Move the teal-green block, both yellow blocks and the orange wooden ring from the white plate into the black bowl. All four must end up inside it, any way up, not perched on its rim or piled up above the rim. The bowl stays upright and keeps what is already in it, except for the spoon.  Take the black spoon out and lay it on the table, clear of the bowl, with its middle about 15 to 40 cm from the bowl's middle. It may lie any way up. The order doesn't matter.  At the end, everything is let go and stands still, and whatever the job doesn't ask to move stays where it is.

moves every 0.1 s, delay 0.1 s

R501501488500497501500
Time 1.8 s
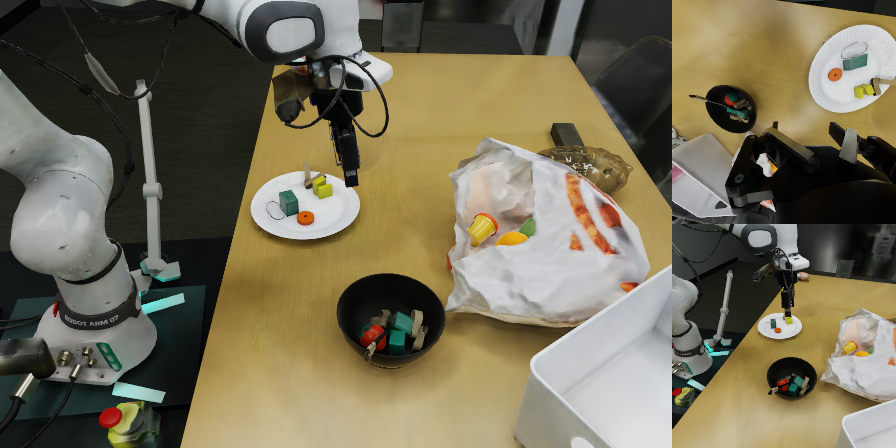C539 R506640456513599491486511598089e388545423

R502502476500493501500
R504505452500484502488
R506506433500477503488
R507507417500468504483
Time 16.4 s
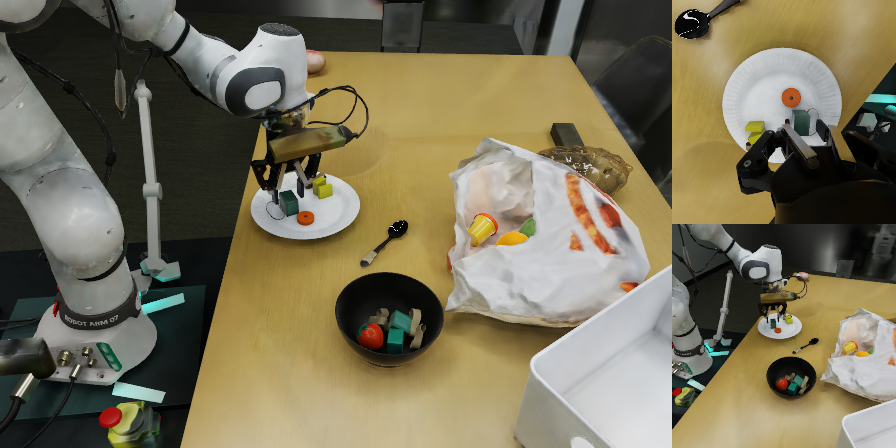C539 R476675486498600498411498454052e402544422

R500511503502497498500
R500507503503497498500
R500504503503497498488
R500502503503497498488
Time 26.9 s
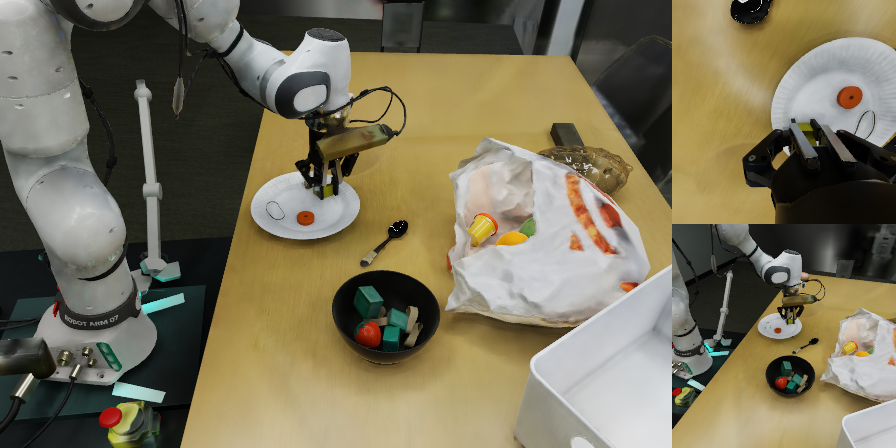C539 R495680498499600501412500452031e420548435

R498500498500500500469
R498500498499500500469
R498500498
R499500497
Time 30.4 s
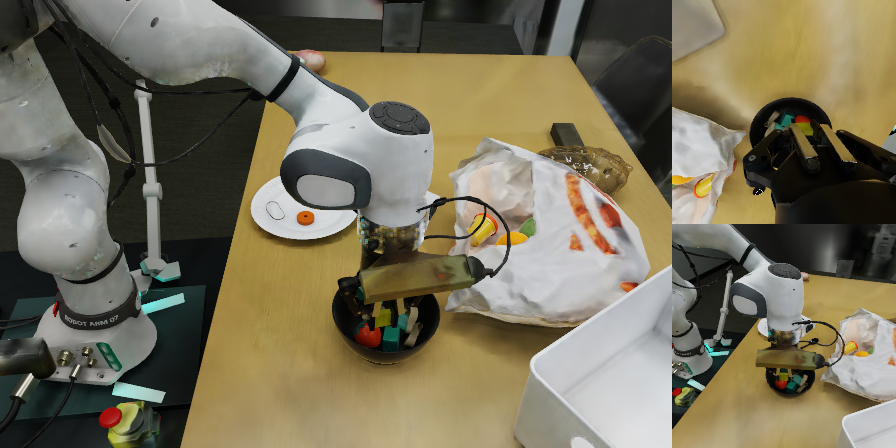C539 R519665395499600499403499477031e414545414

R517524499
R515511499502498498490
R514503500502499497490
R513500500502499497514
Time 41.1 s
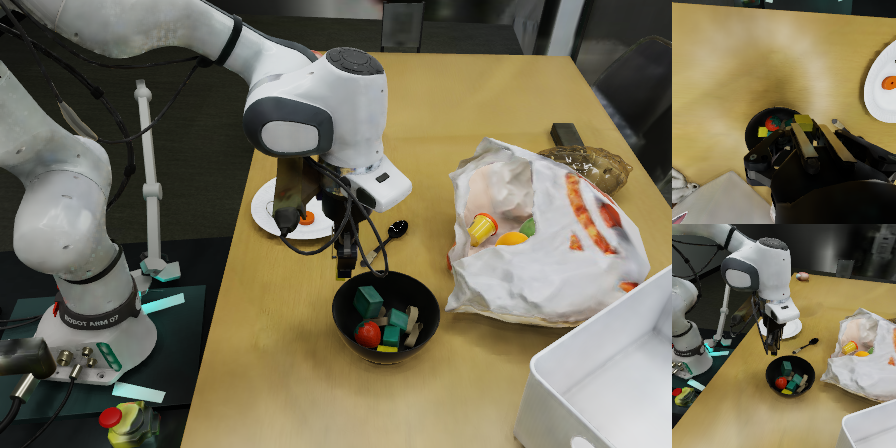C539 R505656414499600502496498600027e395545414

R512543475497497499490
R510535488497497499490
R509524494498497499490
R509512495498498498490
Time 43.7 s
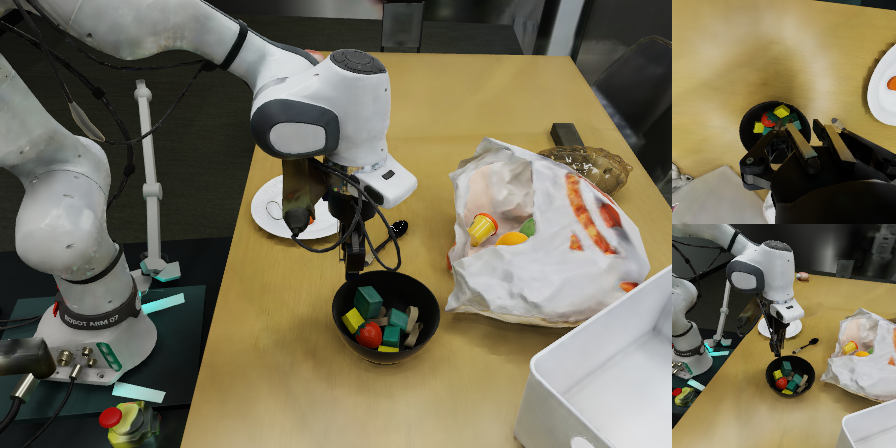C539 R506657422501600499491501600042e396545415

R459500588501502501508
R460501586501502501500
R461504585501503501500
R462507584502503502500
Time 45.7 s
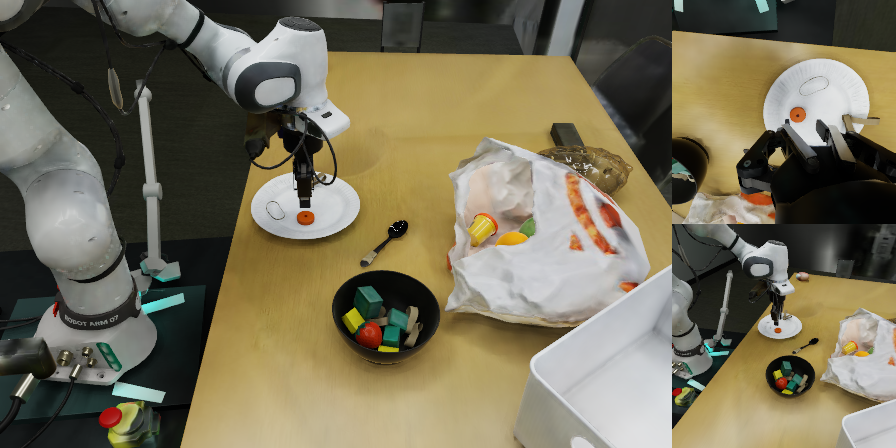C539 R485669479500600500493500600051e398544422

R500498499
hold
hold
hold
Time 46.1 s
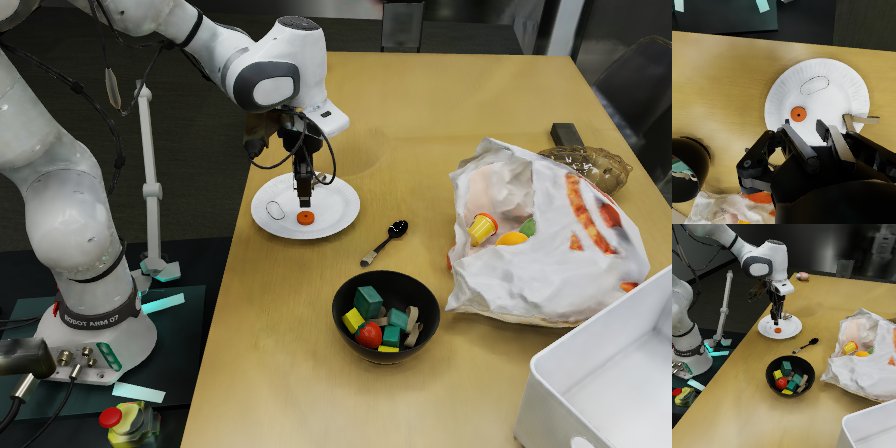C539 R485668478501600500493500600051e398544422

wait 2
R500509500
R500518500
R501528501
R502536501
R503534501
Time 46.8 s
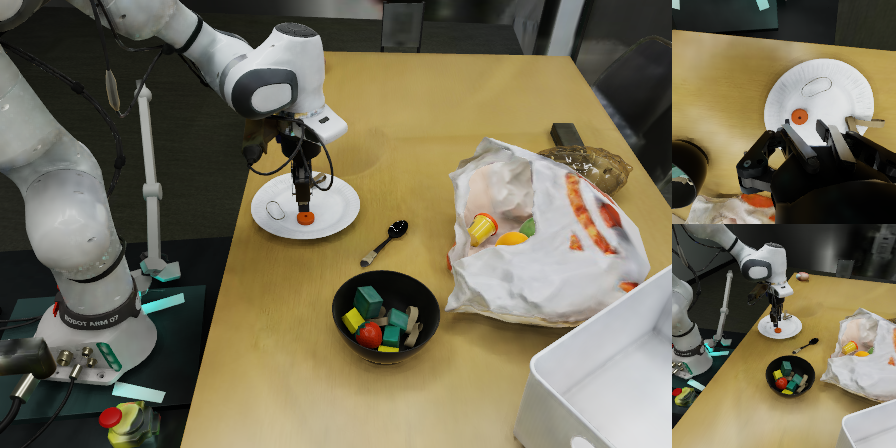C539 R484672478501600501493499600051e399544423

R504529502
R504522502
R504518502
R504512501
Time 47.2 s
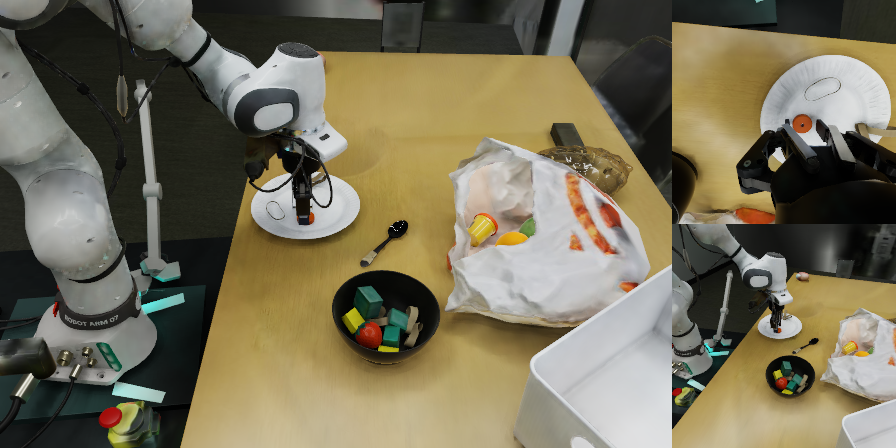C539 R484679478500600501493499600051e404544425

R504508501
R504504500
R504503500
R504502500498499500460
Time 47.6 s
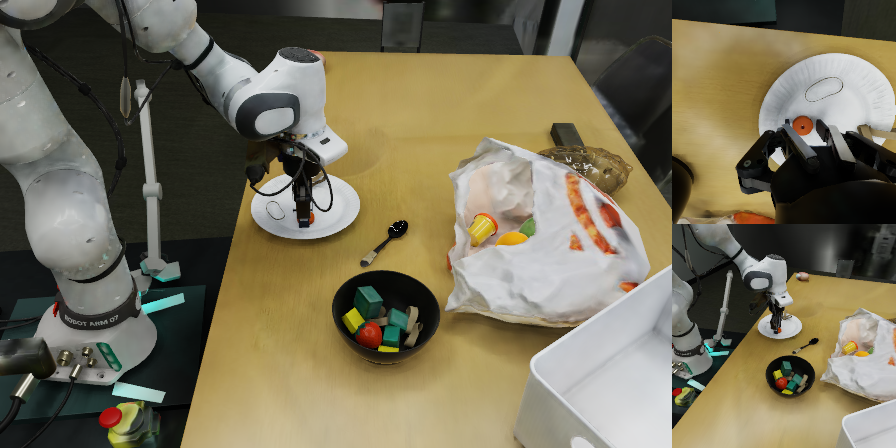C539 R484681478500600501493499600051e406544426

R504502500498499500460
R504502500498499500460
R504502500498499500463
R504502500498499500464
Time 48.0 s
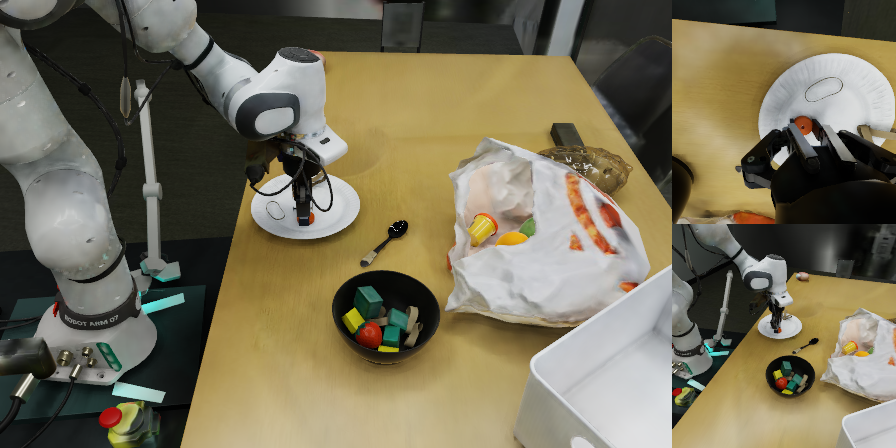C539 R484681478500600501493499600036e406544426

R504502500499500500464
R503502500499500500464
R502502501
R501502500
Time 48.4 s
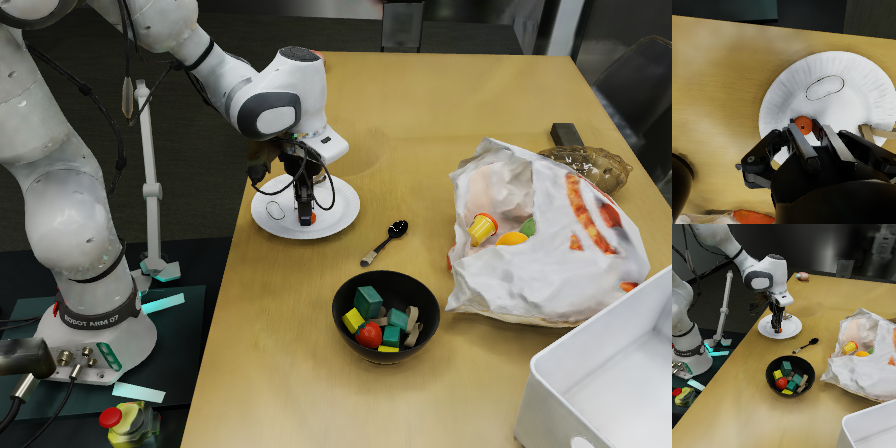C539 R485681478501600500492500600036e406545426

hold
R499502500
R499502500
R499502499
R499490499
R498479499
R499455498
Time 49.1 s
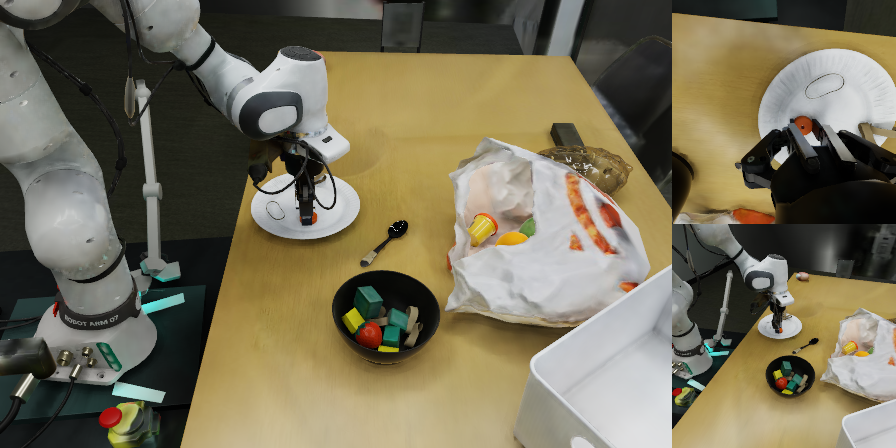C539 R485681479501600500492500600036e406545426

R500433497
R509423480
R517422464
R527444444
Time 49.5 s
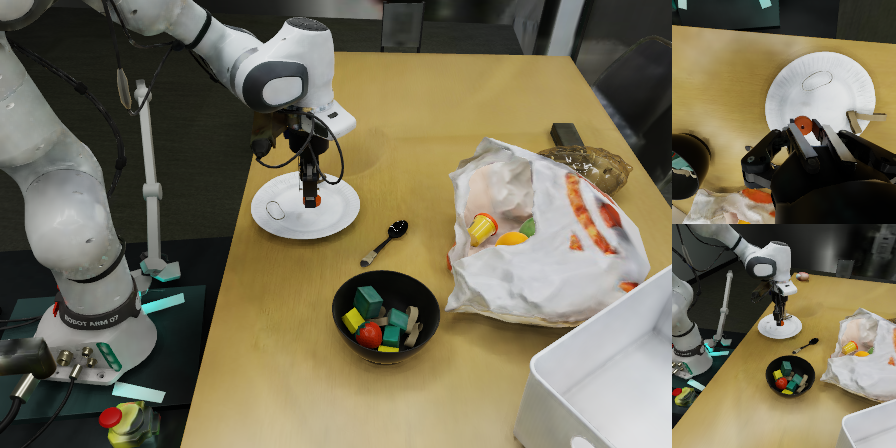C539 R488667477500600498494502600036e400544423

R534465431
R539483426502498501490
R540493426501497502490
R542495428501497502490
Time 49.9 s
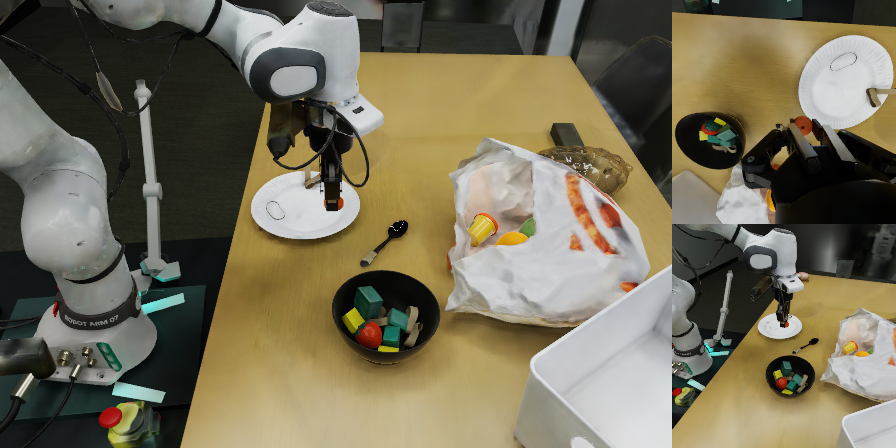C539 R500656456502600499496501600036e396544419

R544496430501496502490
R546496431501496501490
R547496431501496501490
R549498431501496501490
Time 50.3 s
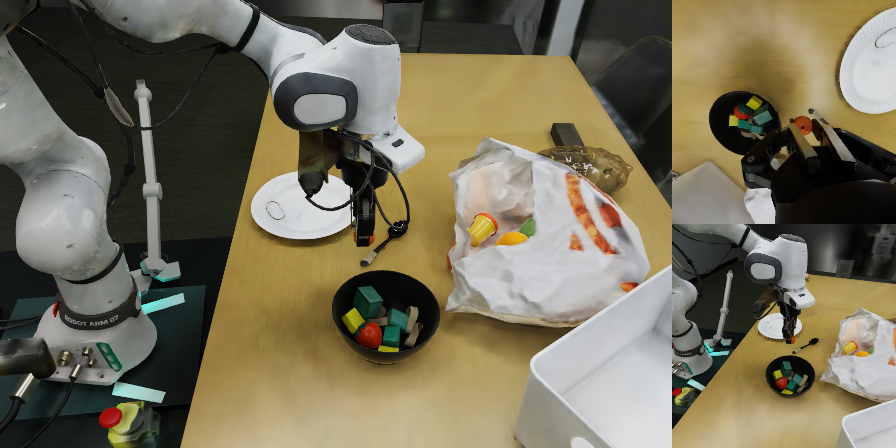C539 R514656433501600499496501600036e404544419

R550499431501496501490
R546515439501496501490
R541531448501497501490
R529540470502497501490
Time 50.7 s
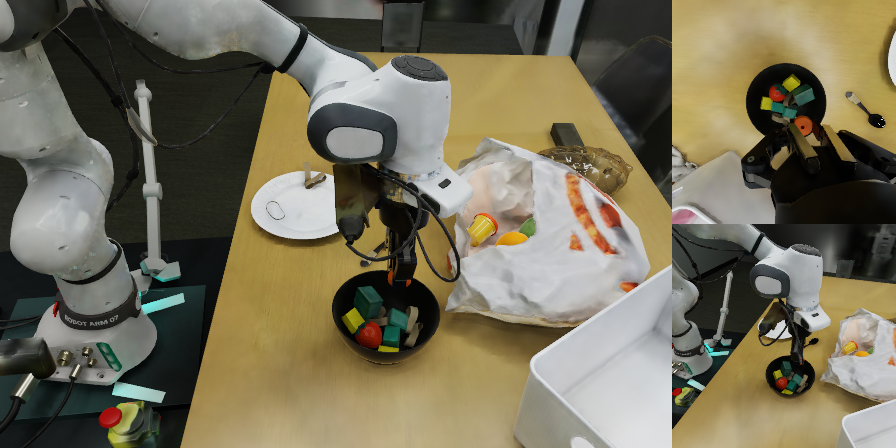C539 R527658411500600498495502600036e416546418

R521544488503497499490
R514532501503497498490
R510519505503497498490
R508505506503498497490
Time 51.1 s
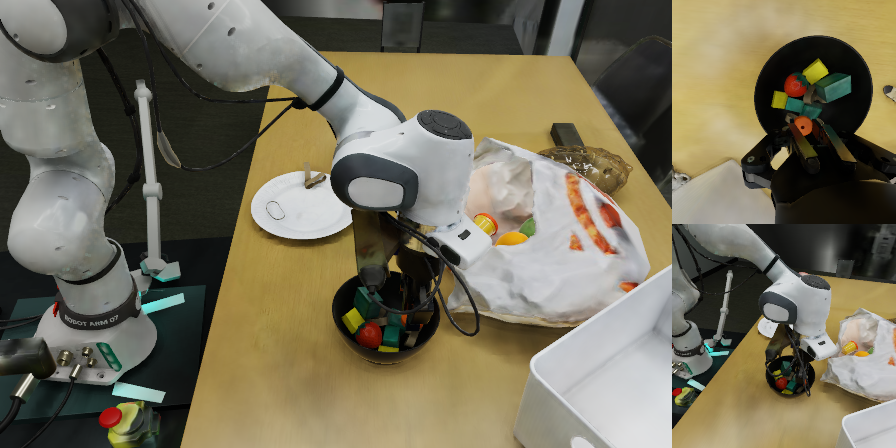C539 R531672405497600497495503600036e429549419

R507496507503498497490
R506492507504498496514
R506492507504498497514
R505492507504498497514
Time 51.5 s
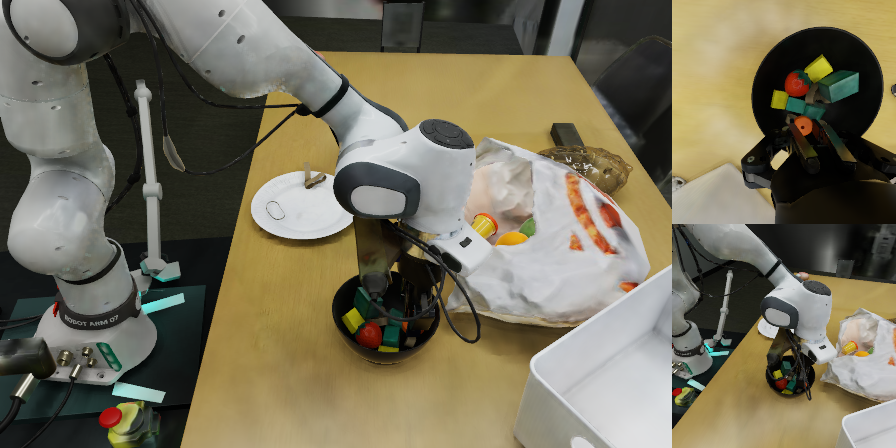C539 R532675404497600497494503600039e431550419

R505492506503498497508
R504493505502498497500
R501494504502499498500
R499496503
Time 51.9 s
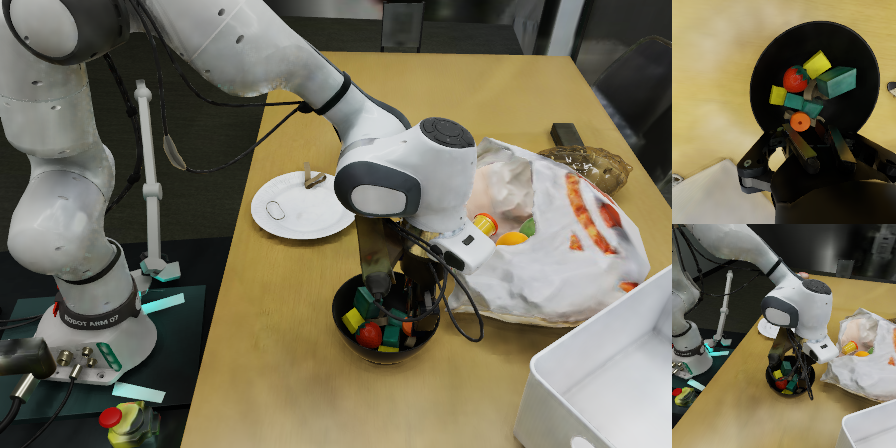C539 R534673406499600500493500600050e431550419

R498497502
R497499501
R496500500
R496501500
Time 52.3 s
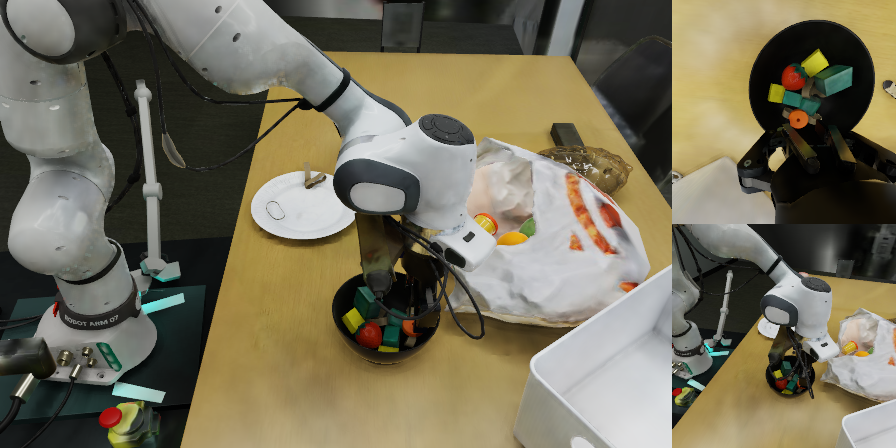C539 R534672406500600500493500600050e430550419

R497501500
R498501500
hold
hold
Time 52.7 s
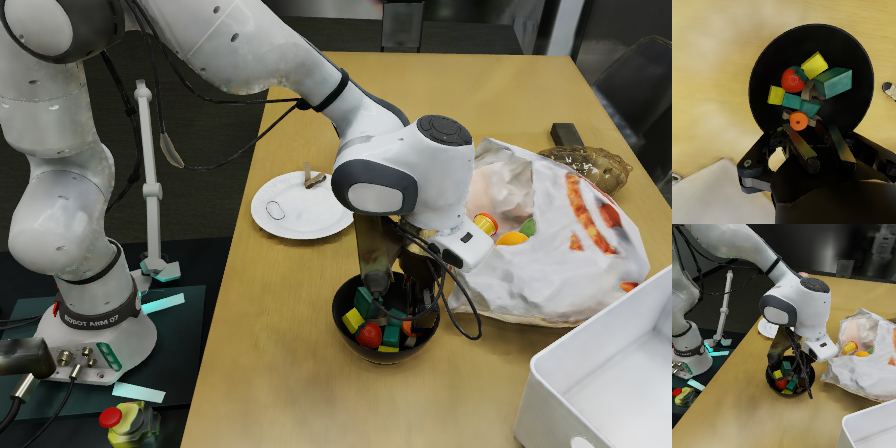C539 R533673406500600500493500600050e430549419

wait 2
R501491500
R501481500
R500463500499500500505
R499448499499500501505
R498439499499500502527
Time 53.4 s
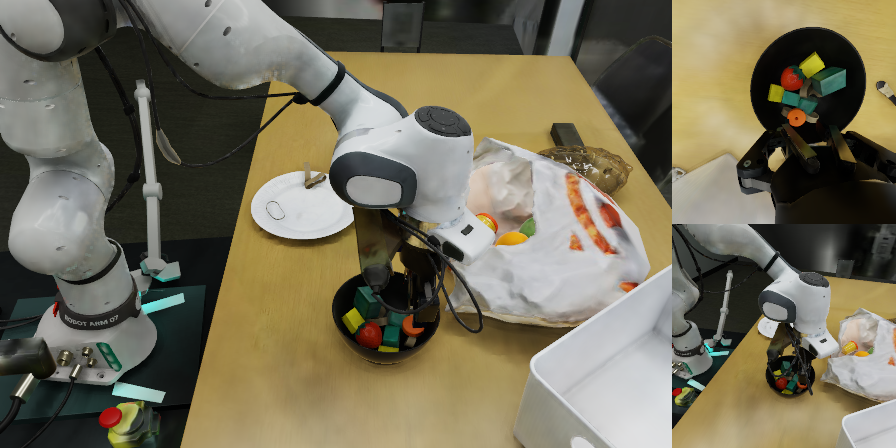C539 R534668407502600501493499600053e427548419

R498436497498500502524
R497447496498500502530
R497460496497500503521
R498478496497501503511
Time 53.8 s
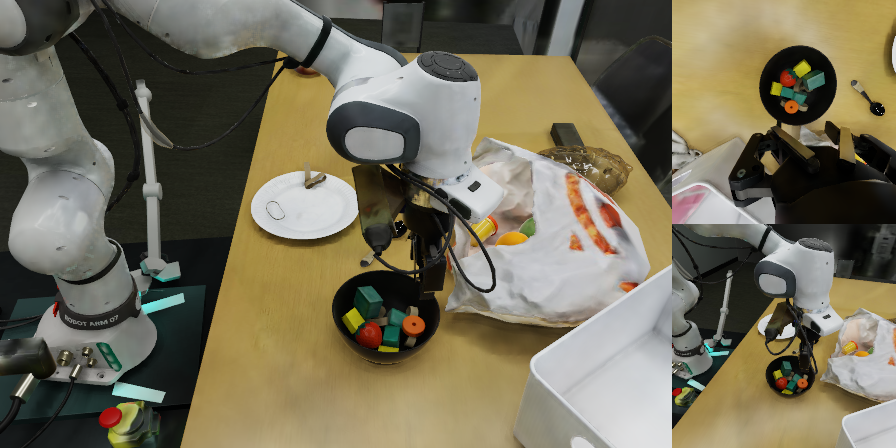C539 R533650407503600503492498600083e419546418

R499490495497501503500
R500497495497501503500
R500499495497501504500
R500499495497501504500
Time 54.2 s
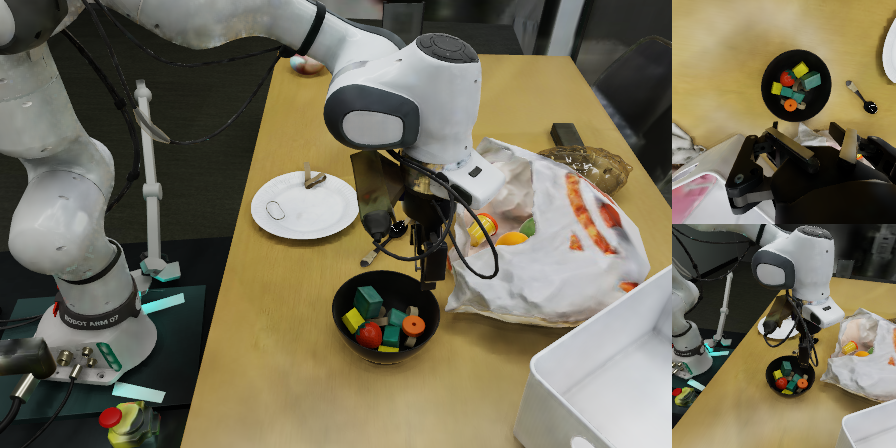C539 R533646407503600503492497600089e417546418

R500499495497501504500
R502499496497501503500
R503501497498501502500
R503502499
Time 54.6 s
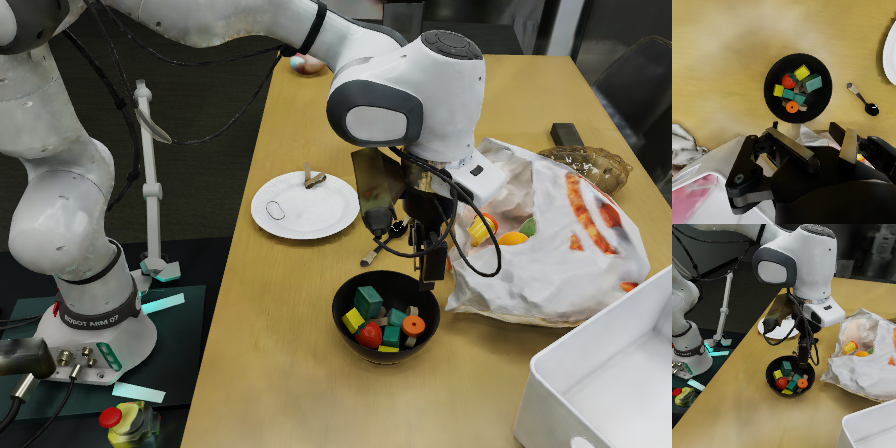C539 R533646406500600501492499600089e418546418

R502502500
hold
hold
hold
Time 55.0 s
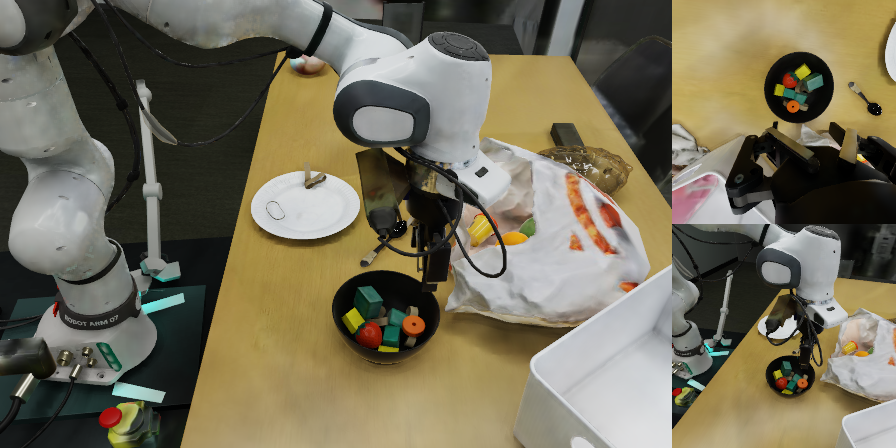C539 R533647406499600500492500600089e419546418

hold
hold
hold
hold
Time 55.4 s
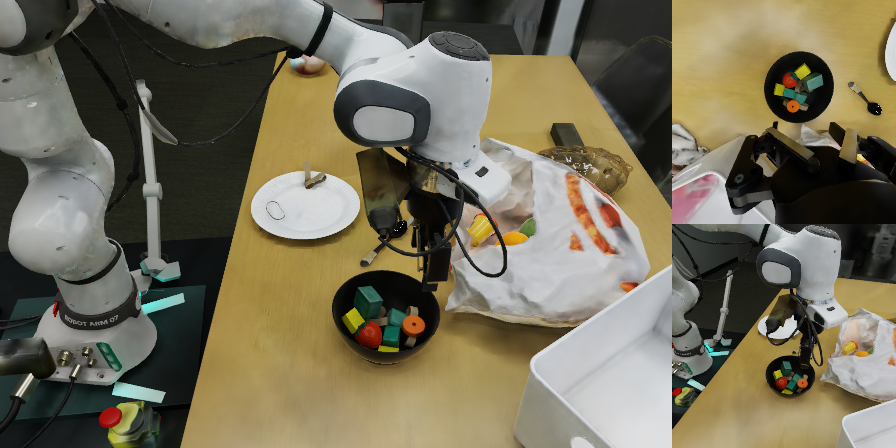C539 R533646406500600500492500600089e419546418

hold
hold
hold
hold
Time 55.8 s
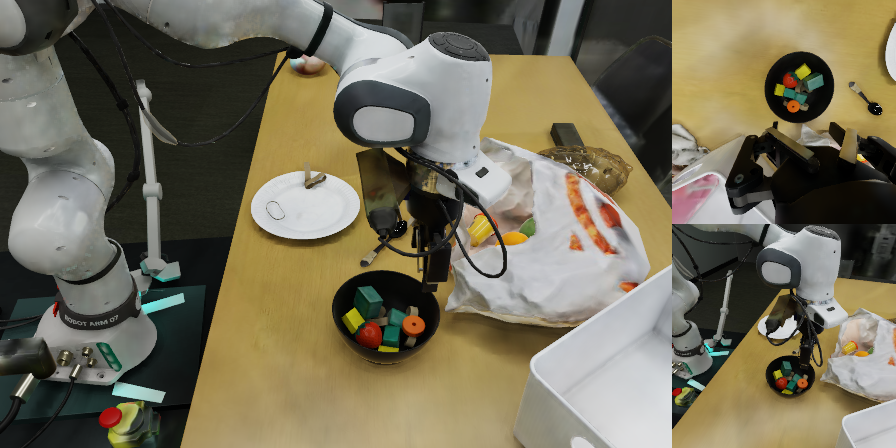C539 R533646406500600500493500600089e419546418

hold
hold
hold
hold
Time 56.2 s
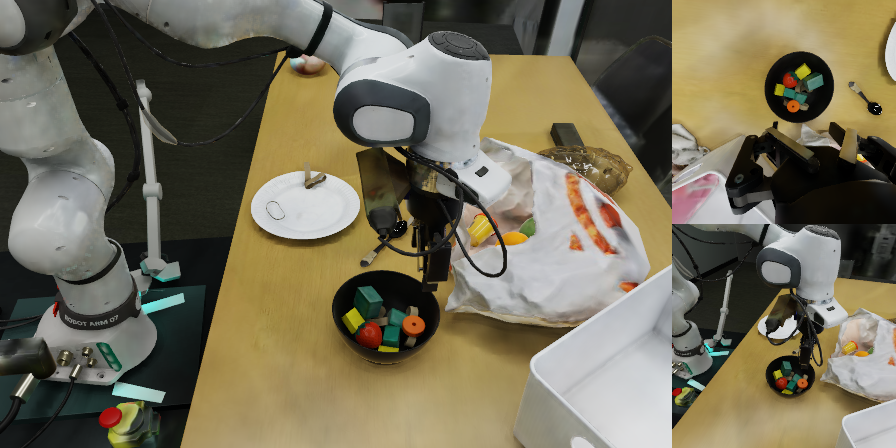C539 R533646406500600500493500600089e419546418

hold
hold
hold
hold
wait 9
done
